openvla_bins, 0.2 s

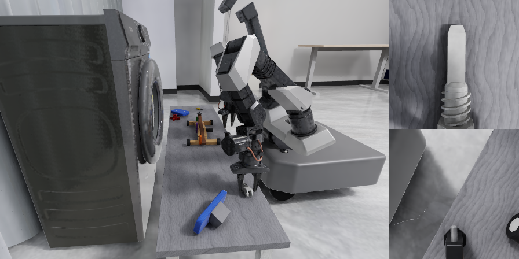R 169 -23 1085, 0 93 36, -83 20 -52, 34. L 177 197 708, -1 96 28, 99 -3 13, 37. Camera 770, -1 -93 -37

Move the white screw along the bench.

128 128 128 128 128 128 103 129 128 129 128 128 128 105
